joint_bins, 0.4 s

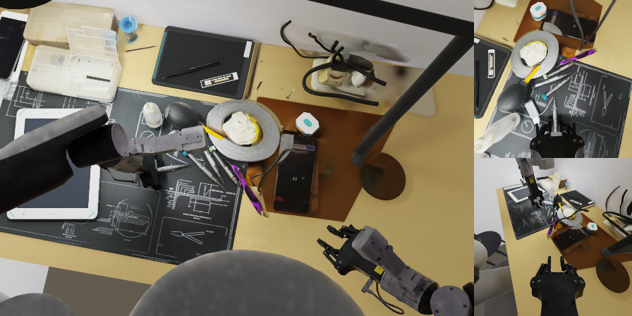R joints -58 61 11 -129 26 6 24, 231 -152 86, 40 71 -58, 87 -50 -1, 24. L joints -52 64 82 -110 -31 50 -32, 328 206 18, 9 -25 -96, -94 -33 0, 18. Camera 126 10 1096, 22 3 -97, 15 -99 0

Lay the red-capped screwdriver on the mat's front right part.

128 128 128 128 128 128 128 89 128 128 128 128 128 128 128 55
